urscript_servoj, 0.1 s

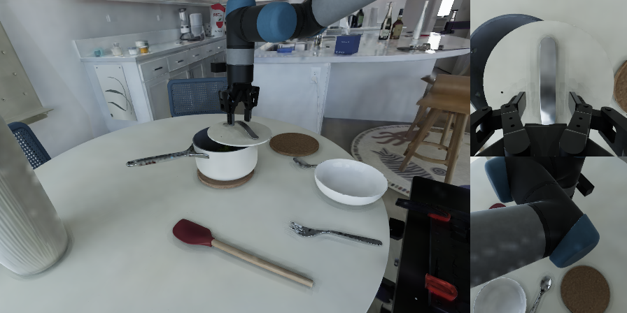R joints -198 -63 86 -112 -86 -3, 665 -61 169, 0 8 -100, -27 -96 -8, 55. Camera 282 486 425, 52 -69 -50, -82 -58 -4
servoj([-3.4641, -1.0940, 1.4963, -1.9499, -1.4939, -0.0550])
rq_move(90)

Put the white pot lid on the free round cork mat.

servoj([-3.4634, -1.0888, 1.5120, -1.9769, -1.4958, -0.0543])
rq_move(139)
